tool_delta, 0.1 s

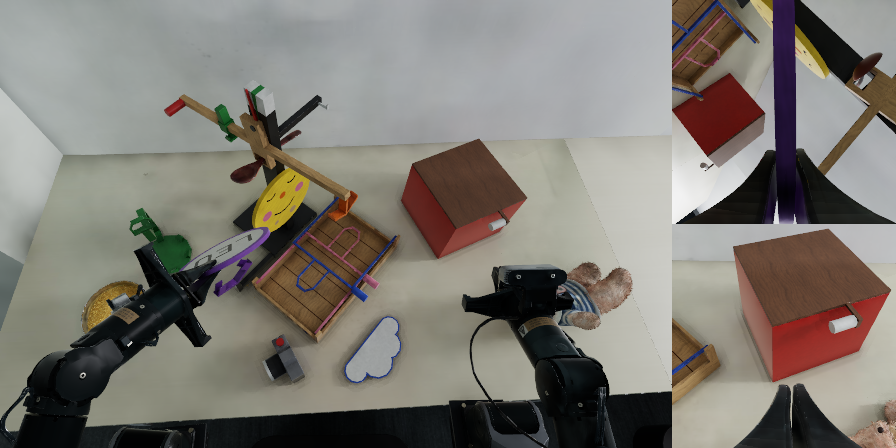R 291 619 244, -1 55 84, 100 -2 2, 0. L -187 563 227, 45 47 76, -42 -64 64, 7. Camera 895, 2 88 48, 100 -2 0

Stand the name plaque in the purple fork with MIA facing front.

R500500500 L529502521512510469493
